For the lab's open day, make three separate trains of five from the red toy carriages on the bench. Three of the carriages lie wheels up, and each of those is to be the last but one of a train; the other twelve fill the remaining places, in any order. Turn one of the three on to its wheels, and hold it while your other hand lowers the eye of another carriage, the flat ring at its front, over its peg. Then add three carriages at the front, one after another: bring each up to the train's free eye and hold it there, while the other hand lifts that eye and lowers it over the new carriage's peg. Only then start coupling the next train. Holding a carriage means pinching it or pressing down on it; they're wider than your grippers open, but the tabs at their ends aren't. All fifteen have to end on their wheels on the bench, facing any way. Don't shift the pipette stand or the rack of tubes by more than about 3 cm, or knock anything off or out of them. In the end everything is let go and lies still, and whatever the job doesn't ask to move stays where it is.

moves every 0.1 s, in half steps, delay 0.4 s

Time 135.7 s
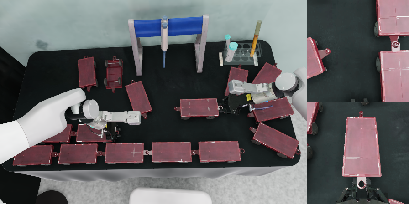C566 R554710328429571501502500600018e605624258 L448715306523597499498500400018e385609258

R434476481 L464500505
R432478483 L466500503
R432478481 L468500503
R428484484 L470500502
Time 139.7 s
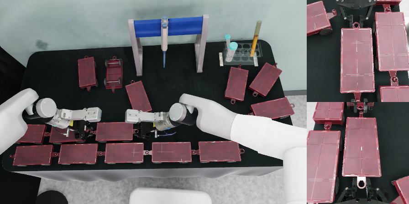C566 R469714308429570501501500600018e578634271 L423710306532595499500499400018e376608243

hold
hold
hold
hold
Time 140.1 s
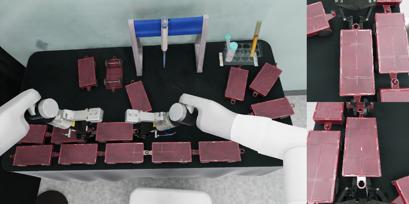C566 R469714308429570501501500600018e578634271 L424710306532595499499499400018e376608243

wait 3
L500506502
L500510504
L500514500
L500514498
L500516496
L500516496
L500510496
L500504498
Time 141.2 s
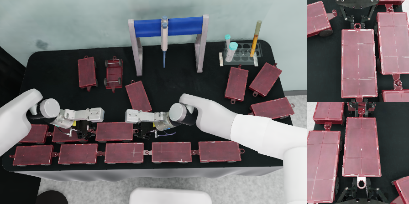C566 R469714308429570501501500600018e578634271 L424712307532595500499500400018e377609244

hold
hold
hold
hold
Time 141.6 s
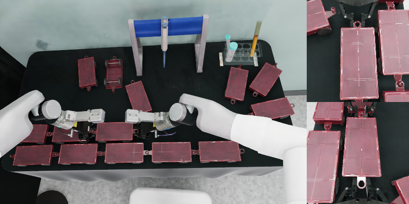C566 R469714308429570501501500600018e578634271 L424714307532595500499500400018e377609245

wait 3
R500500500500500500514 L500502498500500500514
R500500500500500500514 L500502498500500500514
R500500500500500500512 L500500500500500500513
hold
R506480500 L502476502
R512456501 L504456502
R539452513502510500500 L526456504
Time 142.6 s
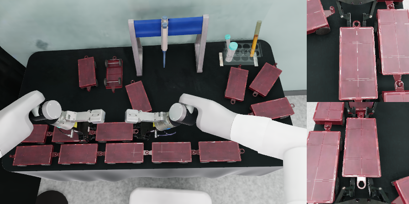C566 R469714308429570501501500600029e578634271 L424715306532595499499499400029e377609245

R560462519500520500500 L550468504502500502500
R555478514500518498500 L552478502
R555488516500518500500 L550488502502502502500
R566496517500522500500 L550496502
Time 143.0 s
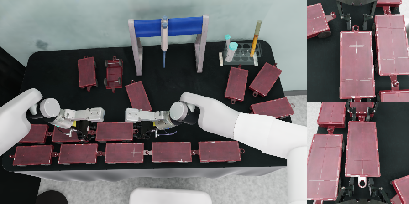C566 R470709307429570501502500600030e581632271 L426710306532595499499499400031e376608244

R578504522498526498500 L558498499
R547502508498516500500 L536498499
R547502510500516500500e534508469 L530500498500502502500
R561502515498522500500 L534500499
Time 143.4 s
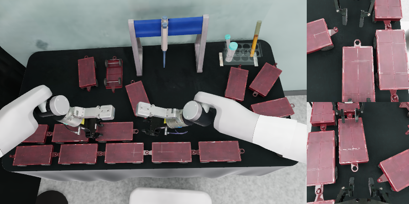C566 R481705311429570512515499599030e591630266 L435706307531595500500500400031e378608246

R578504520498528498500 L546498498500500502500
R549502510500516498500 L528500500
R547502508500514500500 L526500498
R561502515498522500500 L530500500500500502500
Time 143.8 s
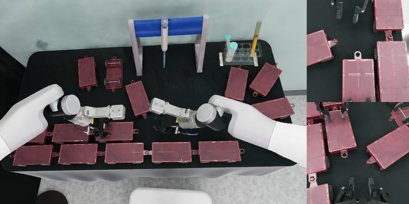C566 R493705314432570521529500596030e600630261 L443706307530595500499500400031e380608250

R578504520498528500500 L540500499
R549502510500516500500 L526500500
R547502510500516500500 L518500499
R559500515500522500500 L518500501500500502500
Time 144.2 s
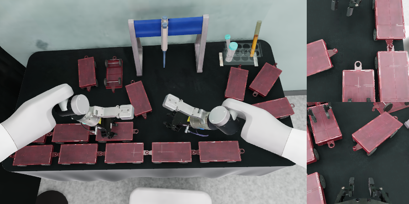C566 R504705317435570530542500591030e606630254 L449706307529596500500500400031e382608254

R578502518498526500500 L522500500
R547502510498516500500 L514500499e504512506
R547502512500516498500 L514500499500500502500e504512506
R561500515500522500500 L516500499
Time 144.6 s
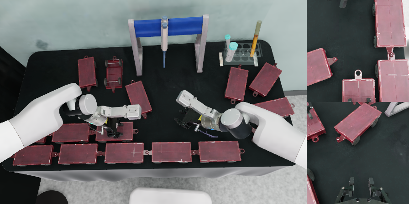C566 R515705320441570540555500584030e611629249 L454706307528596500500500400031e384609257

R576502518498526500500e521502462 L520500498
R576504516498528500500e519504462 L522500498500500502500
R576504516498532500500 L524500498
R561504511500526500500 L522498500
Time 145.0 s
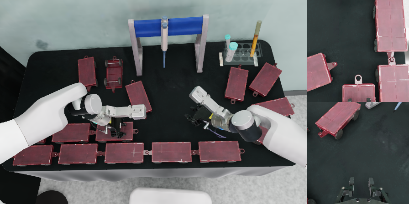C566 R526705324447570547566500575030e615628243 L457706307527596500500500400031e385610258

R557500514500528500500 L520500500500500502500
R565502515498534500500 L524502500500500504500
R565502515500538500500 L522502500
R561502513500538500500 L518504501
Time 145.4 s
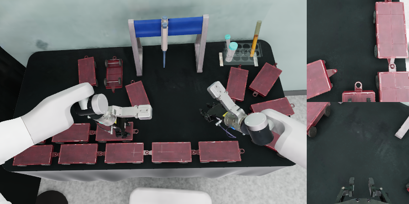C566 R541705327457570557580500560030e619628237 L462706306527596500499500400031e388611261

R551502508498538500500 L514506501500500502500
R547500510498538500500 L514506501
R535500507500538500500 L514504503500500504500
R531502508500538500500 L514506503
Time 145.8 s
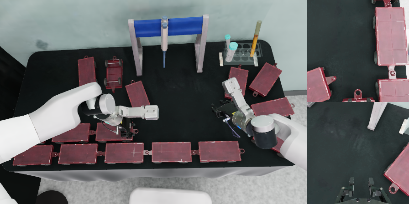C566 R553705331473570566593500538030e620628234 L466706306525597500499500400031e390611264

R522504504498536502500 L516506501
R522502504500536500500 L512506501
R512502503500520500500 L506502502
R508502501498518502500
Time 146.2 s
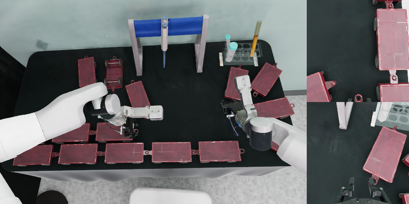C566 R564705333493570571600500510030e619629234 L469707306523597500499500400031e392612266

R518502505498526500500
R510502505500524500500e483526509
R506508502500518500500e487524507
R506514500500514502500
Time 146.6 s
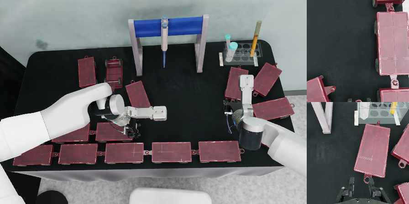C566 R567705334508571570599500489030e617633236 L471708306523597500499500400031e394613267

R508516501500514500500
R508512501498510500500
R502506500
hold
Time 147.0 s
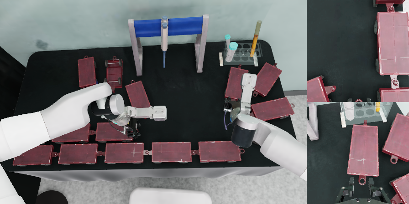C566 R570706335519570569596500474030e614637239 L471708306523597500499500400031e394613267

hold
hold
R502518502 L498506500
R504530506 L498510500
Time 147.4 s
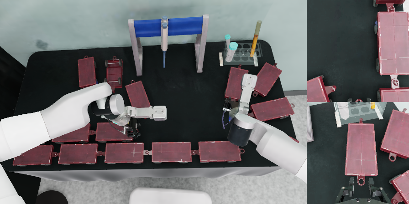C566 R570707335522571567595500469030e613639240 L471708306523597500499500400031e394613267

R502534504 L498512498
R502528502 L496514498
R500524502 L496514498
R500520502 L496512500
R498512500 L496512500
